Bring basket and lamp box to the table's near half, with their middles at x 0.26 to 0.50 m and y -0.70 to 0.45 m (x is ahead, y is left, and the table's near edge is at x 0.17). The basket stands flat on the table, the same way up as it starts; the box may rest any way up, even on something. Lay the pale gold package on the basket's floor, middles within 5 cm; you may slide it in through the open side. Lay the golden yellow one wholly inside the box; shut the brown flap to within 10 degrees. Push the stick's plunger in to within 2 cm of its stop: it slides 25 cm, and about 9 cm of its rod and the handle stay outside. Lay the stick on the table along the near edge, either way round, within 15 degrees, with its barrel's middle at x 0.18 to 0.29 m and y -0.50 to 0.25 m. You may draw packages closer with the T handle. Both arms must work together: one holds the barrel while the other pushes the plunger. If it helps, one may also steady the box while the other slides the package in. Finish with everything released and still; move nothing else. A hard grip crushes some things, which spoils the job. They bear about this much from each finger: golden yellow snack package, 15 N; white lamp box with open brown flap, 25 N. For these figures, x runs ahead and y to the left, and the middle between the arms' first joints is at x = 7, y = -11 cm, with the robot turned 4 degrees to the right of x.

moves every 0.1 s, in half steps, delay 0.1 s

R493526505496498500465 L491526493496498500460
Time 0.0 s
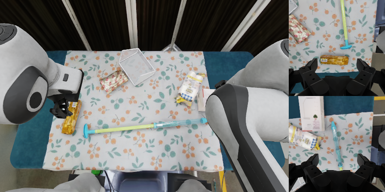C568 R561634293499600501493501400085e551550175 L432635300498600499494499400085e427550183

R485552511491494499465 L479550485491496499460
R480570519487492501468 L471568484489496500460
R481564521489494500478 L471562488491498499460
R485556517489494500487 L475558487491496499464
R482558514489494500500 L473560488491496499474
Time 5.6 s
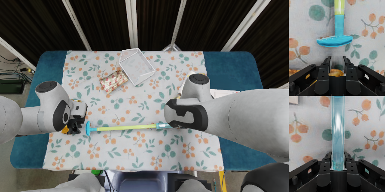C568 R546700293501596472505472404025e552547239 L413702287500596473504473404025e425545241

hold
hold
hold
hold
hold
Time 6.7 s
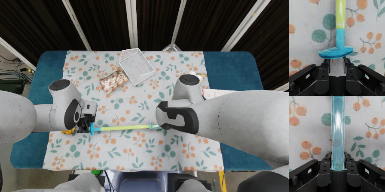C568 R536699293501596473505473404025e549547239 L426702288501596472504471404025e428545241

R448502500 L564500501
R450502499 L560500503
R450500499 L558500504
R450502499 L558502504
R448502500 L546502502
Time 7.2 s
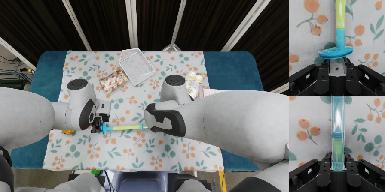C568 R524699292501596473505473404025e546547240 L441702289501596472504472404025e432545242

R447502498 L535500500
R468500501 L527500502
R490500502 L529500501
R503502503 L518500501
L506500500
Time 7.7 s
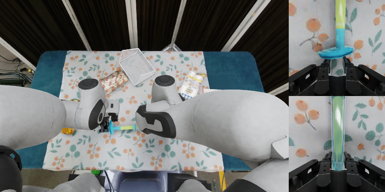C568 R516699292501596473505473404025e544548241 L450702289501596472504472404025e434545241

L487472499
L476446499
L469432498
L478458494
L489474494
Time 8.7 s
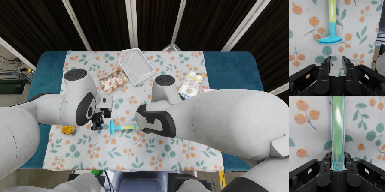C568 R516699292501596472505472404025e544548241 L445686289501596472504472404025e431542223

L493484499
L491484499
L492486501
L492486501
L494492500
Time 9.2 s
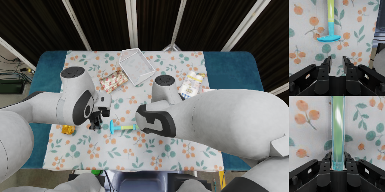C568 R516699292501596472505472404025e544548241 L444682289501596472504472404025e430542219

L495496498
L495500498
L495500498
L496500500
L496500500
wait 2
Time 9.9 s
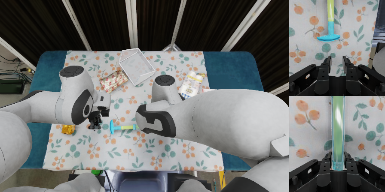C568 R516699292501596472505472404025e544548241 L444681289501596472504472404025e430542218

hold
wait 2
R484500477500502500490 L471498499502500499525
R465500454 L445496499506500500525
R454498437500502500490 L428496498508502499520
R457496440 L434496498506502500511
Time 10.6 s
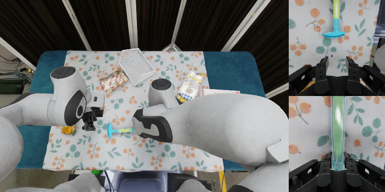C568 R512700286501596472504472404025e543547240 L436681289501597474504474403044e429542216

R463496444501504502490 L436498499504502500500
R461498445 L435496501507502501500
R460498441 L435496499507502501500
R459498444502502499490 L436496497506502500500
R461498443 L435498499506502500500
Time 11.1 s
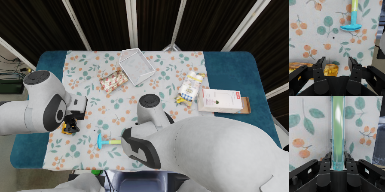C568 R501700272501596472502472404025e540546232 L419680289500598480503480402050e428542210

R461498445500504500490 L435498499506502500500
R470500454 L436496499504502500500
R477504466 L435496499504502500500
R490512482 L434496502506504500500
R496516491 L435498499506504500500
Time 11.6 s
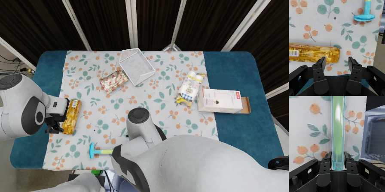C568 R493700260500596472501472404025e538545229 L402678289500599485501485401050e427542208

R499512498 L439498500506502500500
L449498502
L460498502503502501500
L479500502
L481500501
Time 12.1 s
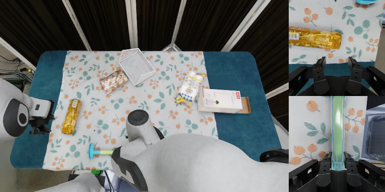C568 R493702260500596472501472404025e537546231 L389678288500599489500489401050e425542209

L481500501502500499500
L477500501
L481500501
L486500502
L484500503502502499500
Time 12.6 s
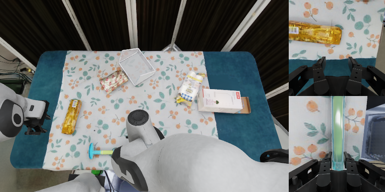C568 R493702260500596472501472404025e537546230 L385677288500600490500490400050e425542210

L483500501
L485500500
L492500501
hold
hold
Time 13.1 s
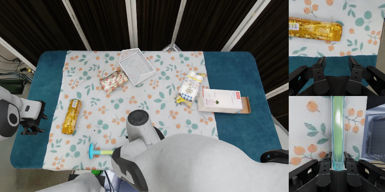C568 R493702260500596472501472404025e537546230 L382677288500600491499491400050e424542210

hold
R500500500500500500523 L481500501503500501500
R500500500500500500523 L461498501
R500500500500500500523 L449498498504502500500
R500500500500500500516 L452498499504502500500
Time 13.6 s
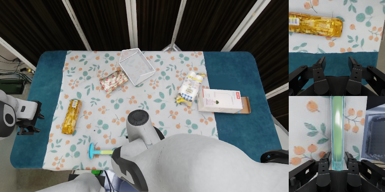C568 R493702260500596472501472404037e537545229 L377677288500600493499493400050e423542212

R498472510500500500507 L461498501
R495444519500498500500 L466500501504500498500
R492430523 L470500502
R479448526502490499537 L464498502504502500500
R466466534504482500537 L460498502504502500500
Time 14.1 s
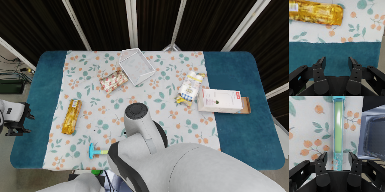C568 R491691263500596473503473404050e540543221 L367677288500600496498496400050e421542215

R450476541504476500534 L452498501506500500500
R447482540504474498525 L454498500
R445488539504474498516 L475498502
R447486540504476500507 L495500504
R447486540504474500500 L505502502
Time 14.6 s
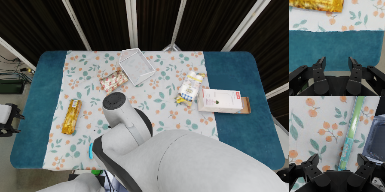C568 R479685273505597478525477406085e538545226 L357676288499600499498499400050e419542218

R446488538504474500500
R443494539504474500500
R443496539503474501500
R442498538504474500500
R440500538504474500500
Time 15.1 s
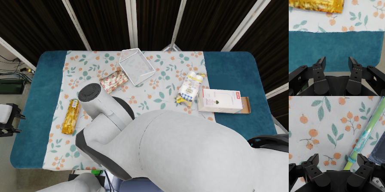C568 R464682283508598484548482414085e533548235 L357676288500600499498499400050e419542218

R441502536505474502500
R441504536503474503500
R441506536503474503500
R439508535503474501500
R439510535503476503500
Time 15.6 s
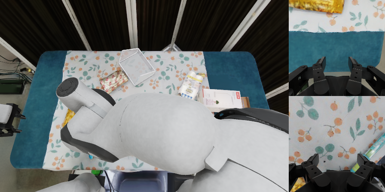C568 R449682291509599490568487428085e527554245 L357676288500600499498499400050e419542218

R439512536503476503500
R441512536503474503500
R439512535505474502500
R438512533503474503500
R440514532503474503500
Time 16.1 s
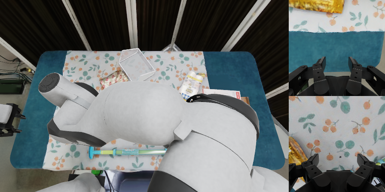C568 R433684299507600495584492447085e520562254 L357676288500600499498499400050e419542218

R439514536503476503500
R439512536503476503500
R438512533502474504500
R439512535502474504500
R444514532503476501500
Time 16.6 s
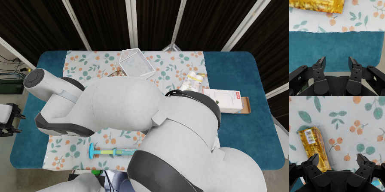C568 R418686307504600498594496466085e513572260 L357676288500600499498499400050e419542218

R453512527503480501500
R461510521501486502500
R480506515501492502500
R486508513500494500500
R482506508502492499500
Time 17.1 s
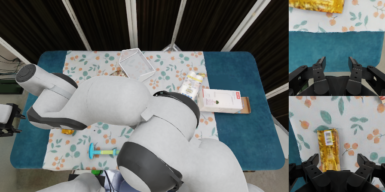C568 R407687313501600499598499482085e506582263 L357676288500600499498499400050e419542218

R478508509500492500500
R482508510501494502500
R488508512501494502500
R487508510
R486508508502494499500
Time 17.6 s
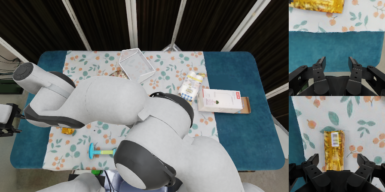C568 R404688315500600499599500488085e505585264 L357676288500600499498499400050e419542218

R485508506502494499500
R492506506
R497506503
R501506502
R501506502
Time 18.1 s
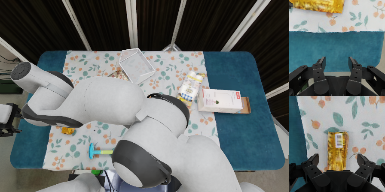C568 R401688316500600499600500491085e503588264 L357676288500600499498499400050e419542218

R501506502
R501504502
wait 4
R500526511500502500495
R500548522500504500495
R500542520
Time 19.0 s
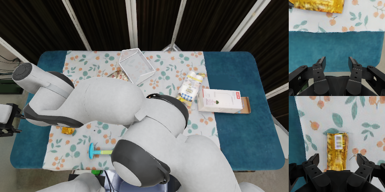C568 R402691317500600500600500490081e502589265 L357676288500600499498499400050e419542218

R499530513
R499518507
R500522506500502500500
R500526504
R499518503
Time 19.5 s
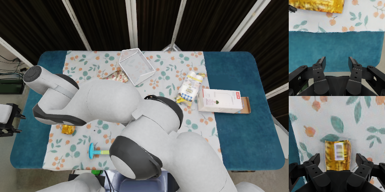C568 R402700320500600500599500489080e500596267 L357676288500600499498499400050e419542218

R500516500
R499512503
R501510502
R500510500
R500514500
